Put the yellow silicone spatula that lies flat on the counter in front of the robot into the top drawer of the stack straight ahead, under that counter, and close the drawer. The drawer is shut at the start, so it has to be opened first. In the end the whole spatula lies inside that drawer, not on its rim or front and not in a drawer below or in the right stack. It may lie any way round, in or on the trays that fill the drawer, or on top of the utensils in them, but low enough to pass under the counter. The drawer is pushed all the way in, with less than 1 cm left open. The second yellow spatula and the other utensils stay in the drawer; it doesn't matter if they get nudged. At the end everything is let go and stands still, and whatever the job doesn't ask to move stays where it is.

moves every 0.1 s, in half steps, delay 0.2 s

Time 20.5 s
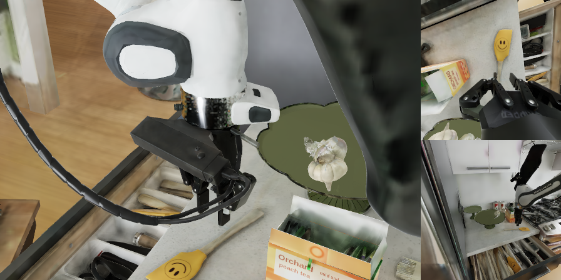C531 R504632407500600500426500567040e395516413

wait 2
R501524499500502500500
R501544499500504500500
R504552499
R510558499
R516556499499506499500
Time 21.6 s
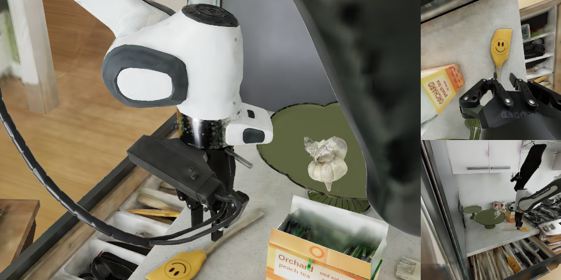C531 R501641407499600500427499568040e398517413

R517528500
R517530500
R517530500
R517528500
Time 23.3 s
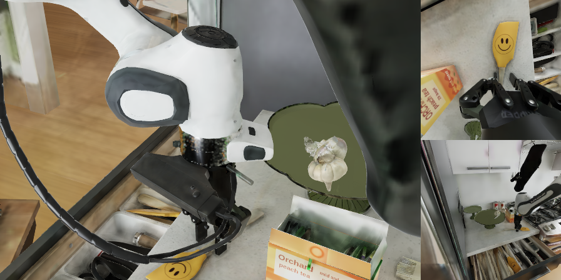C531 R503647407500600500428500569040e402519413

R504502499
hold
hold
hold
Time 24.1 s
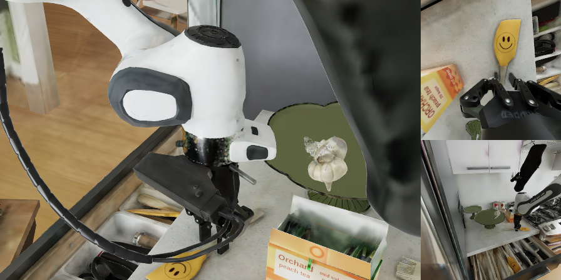C531 R504647407501600500428501570031e402519414

R490500498500500503482
R490500498499500501483
R490500498499500501483
R490500498
R490500498
R490500498
R490500498
R490484498
R490470498
R490434498
R490400498
R494402500
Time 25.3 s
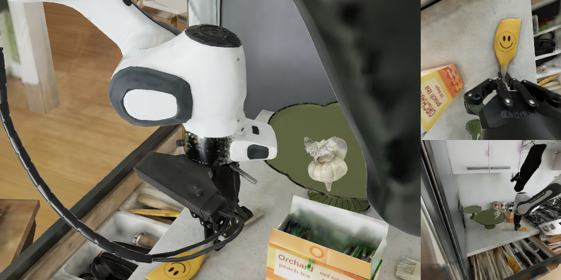C531 R504646407501600500429500570017e402519413

R496420499
R494448497
R494470497
R496478496
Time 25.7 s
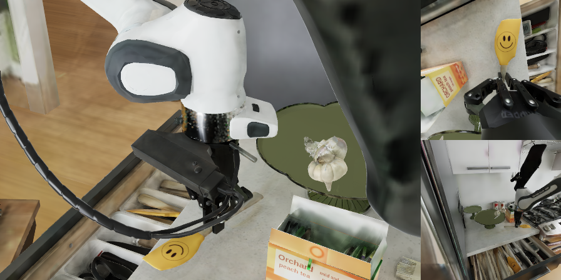C531 R504637407501600501429500570017e397517413

R496480496
R497478497
R499480499
R501486499
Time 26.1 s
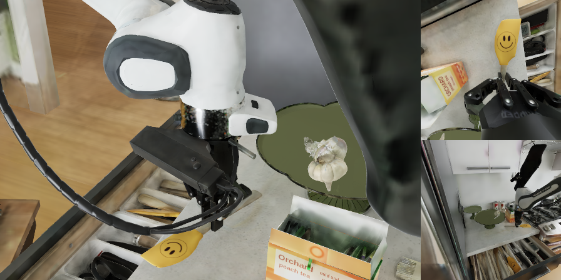C531 R503636407500600500428500570017e397517413

R501494499
hold
R501504499
R501504499
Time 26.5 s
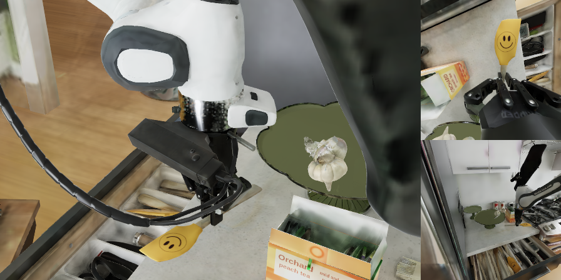C531 R503634407501600500428501570017e395516413

R501504499
R501504499
R500504500
R501504501
R501504501
R501504501
R501504501
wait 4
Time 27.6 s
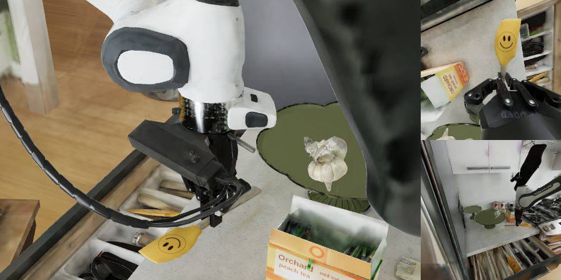C531 R503634407500600500428500570017e395516413

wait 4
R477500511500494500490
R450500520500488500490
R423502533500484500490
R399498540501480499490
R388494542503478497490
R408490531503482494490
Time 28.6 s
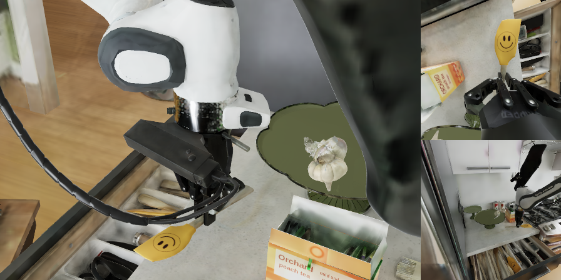C531 R499635410498600499426499567017e393515413

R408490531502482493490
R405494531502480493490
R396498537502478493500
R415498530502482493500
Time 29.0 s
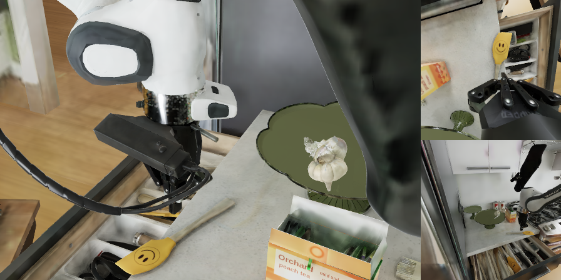C531 R487635414497600500421498561000e383513413

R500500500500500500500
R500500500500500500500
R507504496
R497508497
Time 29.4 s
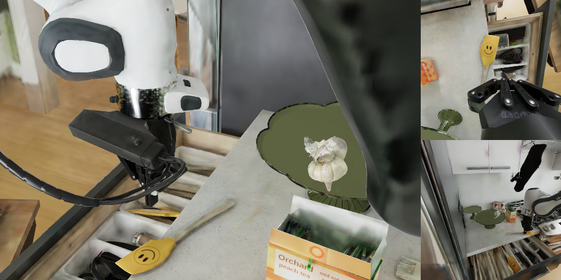C531 R480634418498600500418499557000e376512413

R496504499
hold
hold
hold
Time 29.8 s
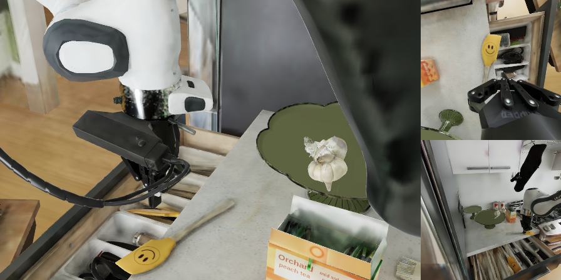C531 R480635418498600500418498557000e377512413

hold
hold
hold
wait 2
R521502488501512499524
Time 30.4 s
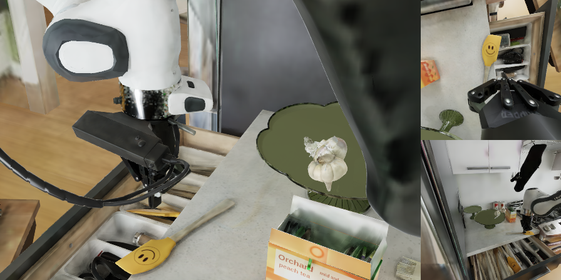C531 R480635418498600499418498557000e377512413

R547504474501522496524
R561520468501528496537
R568532470501528496527
R558536480501522496517
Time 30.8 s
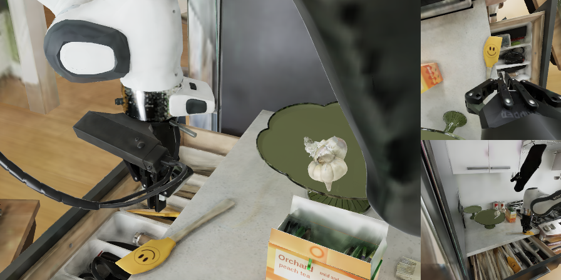C531 R483635415498600499422499562022e379512413

R543542489501514496508
R530542496501508496500
R523538500501506496500
R518532502501506496500
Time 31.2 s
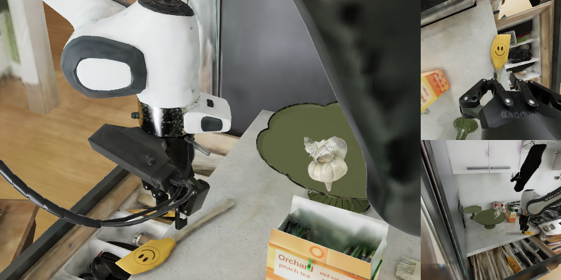C531 R488640412498600499427499568040e386513413

R517520500501504496500
R516518502501504496500
R516516502503504494500
R516518502503504494500
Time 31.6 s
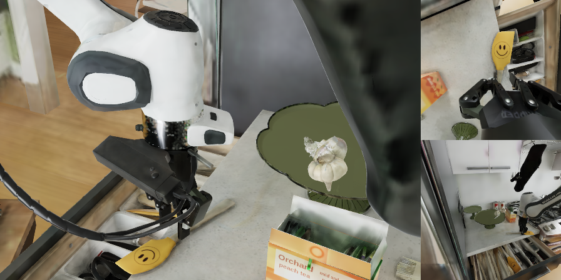C531 R488644412498600499427499568040e390514414

R514520500501504496500
R511518500
R511516500
R511510500500502494500
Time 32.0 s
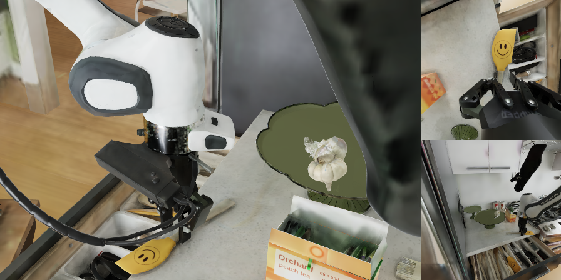C531 R488646412498600500427498569040e391515414

R511506500502502493500
R511506500501502496500
R508506500
R508506500
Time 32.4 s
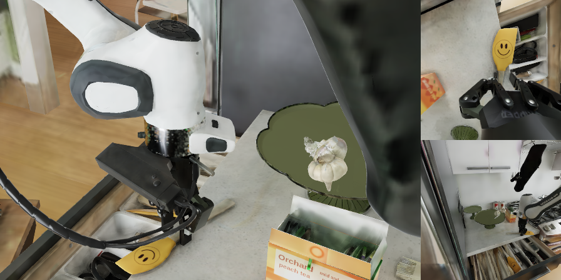C531 R489647412498600500427499569040e392515414

R508506500
R504506501
R501506501
R500506503
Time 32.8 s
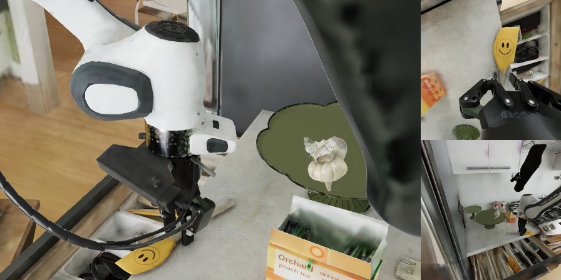C531 R490647412499600500428499570040e392515414

R499506504
R499506504
R499508504
R497510503
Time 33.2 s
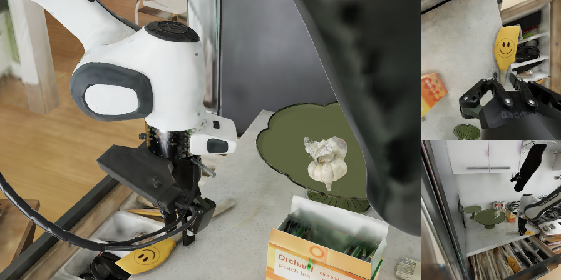C531 R490647412500600500428500570040e392515414

R497510503500500500460
R497510503500500500460
R494510503500500500463
R490506504500498503474
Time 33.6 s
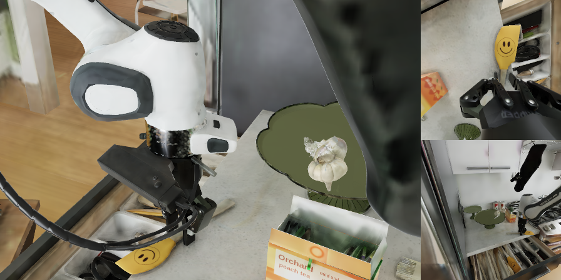C531 R491647412501600500428500570026e392515414

R490506501500500503483
R500500500500500500500
hold
R500500500500500500514
hold
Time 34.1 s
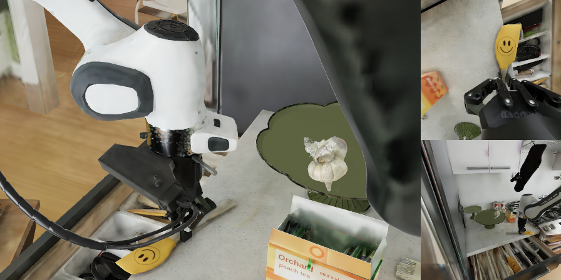C531 R491647412501600500428500570017e392515414

hold
R500500500500500500492
R500498497500500500486
R500500497500500500489
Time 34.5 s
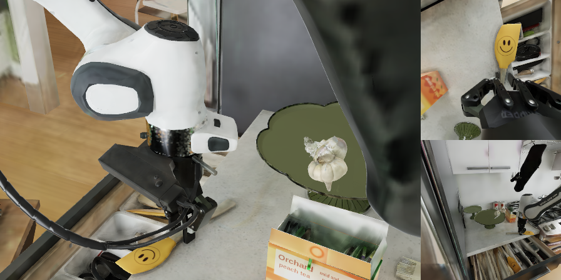C531 R491647413501600501428500570029e392515414

R497494497
R497494497
R497494497
R497494497
R497494497500500500483
R497494497500500500483
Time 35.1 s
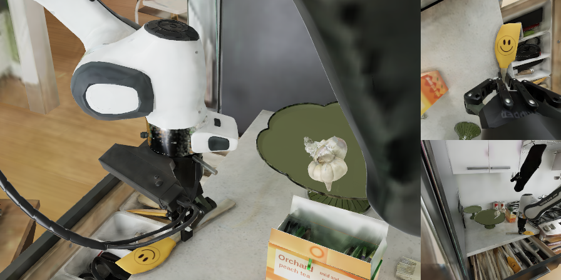C531 R491647413501600501428500570017e392515414

R497494497500500500483
R497494500
R497494500
R497494500
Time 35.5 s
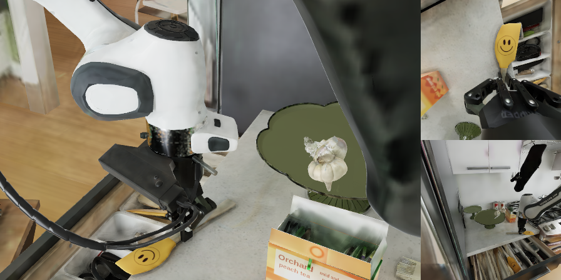C531 R491647412501600501429500570017e391515414

R497494500
R497494500
R497494500
R497480500
R497466500
R496432501
R497404500
R499418499
R501442496
